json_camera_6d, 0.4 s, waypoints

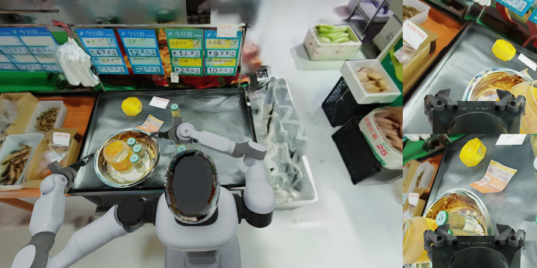R -268 18 1306, -65 9 76, 76 9 64, 93. L -655 133 1249, -1 -33 94, 88 -45 -15, 93. Camera 1324, -2 -52 -85
{"right": {"position": [-0.268, 0.018, 1.306], "rotation": [0.006, -0.992, 0.126, 0.763, 0.086, 0.640], "gripper": 0.093}, "left": {"position": [-0.655, 0.133, 1.249], "rotation": [-0.475, -0.828, -0.297, 0.880, -0.451, -0.149], "gripper": 0.093}}

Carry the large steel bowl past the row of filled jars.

{"right": {"position": [-0.268, 0.011, 1.294], "rotation": [0.012, -0.992, 0.127, 0.763, 0.091, 0.640], "gripper": 0.102}, "left": {"position": [-0.655, 0.128, 1.238], "rotation": [-0.472, -0.832, -0.291, 0.881, -0.451, -0.141], "gripper": 0.102}}
